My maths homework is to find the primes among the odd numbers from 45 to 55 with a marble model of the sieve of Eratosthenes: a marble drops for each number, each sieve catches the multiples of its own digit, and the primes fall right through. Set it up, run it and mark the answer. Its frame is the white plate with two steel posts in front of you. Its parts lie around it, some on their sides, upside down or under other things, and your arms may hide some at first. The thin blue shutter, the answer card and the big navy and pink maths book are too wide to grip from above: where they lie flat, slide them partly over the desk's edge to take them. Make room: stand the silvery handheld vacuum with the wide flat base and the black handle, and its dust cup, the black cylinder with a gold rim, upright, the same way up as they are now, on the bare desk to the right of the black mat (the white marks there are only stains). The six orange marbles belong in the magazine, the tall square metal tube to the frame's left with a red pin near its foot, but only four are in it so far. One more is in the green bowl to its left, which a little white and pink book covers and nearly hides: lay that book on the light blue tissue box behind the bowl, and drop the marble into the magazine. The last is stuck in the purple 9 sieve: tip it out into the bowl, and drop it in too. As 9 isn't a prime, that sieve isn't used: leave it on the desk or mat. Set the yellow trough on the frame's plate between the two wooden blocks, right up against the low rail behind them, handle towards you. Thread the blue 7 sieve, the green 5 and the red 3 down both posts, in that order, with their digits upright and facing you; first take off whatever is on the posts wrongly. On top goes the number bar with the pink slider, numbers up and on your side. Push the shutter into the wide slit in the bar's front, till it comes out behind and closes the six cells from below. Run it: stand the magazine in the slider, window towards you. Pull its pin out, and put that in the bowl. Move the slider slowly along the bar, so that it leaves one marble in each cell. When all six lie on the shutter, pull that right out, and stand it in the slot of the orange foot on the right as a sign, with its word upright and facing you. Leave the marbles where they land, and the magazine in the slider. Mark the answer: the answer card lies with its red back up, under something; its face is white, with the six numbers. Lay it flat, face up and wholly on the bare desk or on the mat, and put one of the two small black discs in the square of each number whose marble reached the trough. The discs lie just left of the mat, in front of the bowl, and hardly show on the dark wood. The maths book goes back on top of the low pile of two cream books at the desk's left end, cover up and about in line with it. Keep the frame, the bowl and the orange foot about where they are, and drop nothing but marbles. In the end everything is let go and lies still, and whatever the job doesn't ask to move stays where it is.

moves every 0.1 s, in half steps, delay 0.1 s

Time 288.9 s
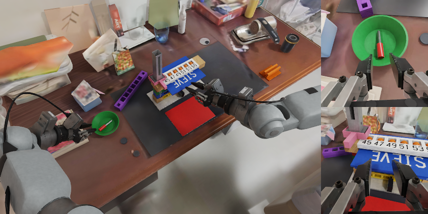C559 R525663373434533568571497571032e664618338 L432686339537578551574508433024e465607240

R551516511516478508500
R563530520511486504500
R531520508533484476500
R508508501559480452500
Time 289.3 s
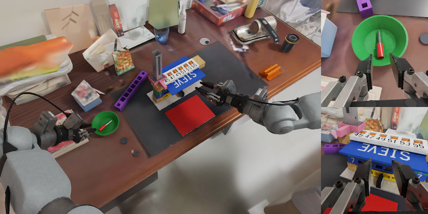C559 R534666375425524562561488579032e678619333 L432686339537578551574508433024e465607240

R501498503569478445500
R501500503569478443500
R502500505569480443500
R503500503569480443500
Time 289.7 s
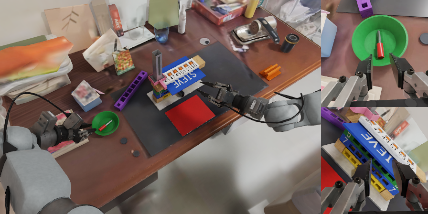C559 R534666375425524561532432566032e676610333 L432686339537578551574508433024e465607240

R504500501569478443500
R502500501569478443500e463428496
R516508508549478472500
R527514515526478499500
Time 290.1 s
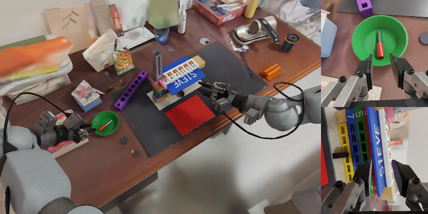C559 R534666375423522560493404526032e670599333 L432686339537578551574508433024e465607240

R536524525511490504500
R516522519514488508500
R503518514517482511500
R510526519511490504500
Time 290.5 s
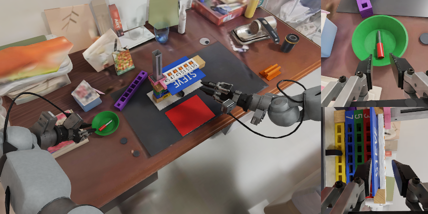C559 R537667377415510551495401511032e673601333 L432686339537578551574508433024e465607240

R501516513507494503500
R490508505509492505500
R491512507509492504500
R491512507507494503500
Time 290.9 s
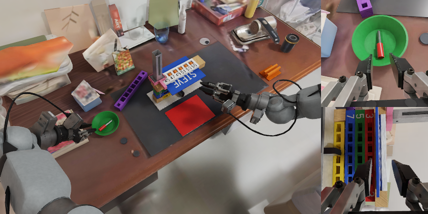C559 R536670379411504546498400504032e670604334 L432686339537578551574508433024e465607240

R491510507507494505500
R492510503507494505500
R496506505
hold
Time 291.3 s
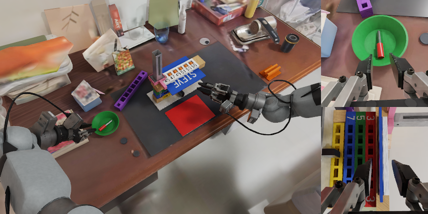C559 R535672380410499543501400500032e667607336 L432686339537578551574508433024e465607240

hold
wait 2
R481498504
R469498509
R466496510
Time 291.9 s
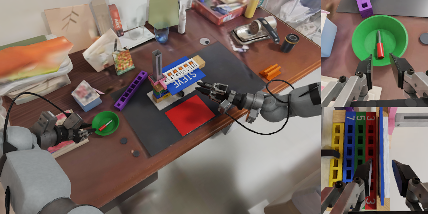C559 R532672380409499542501400499032e666607337 L432686339537578551574508433024e465607240

R474498511
R484500507
R489500506
R490502509
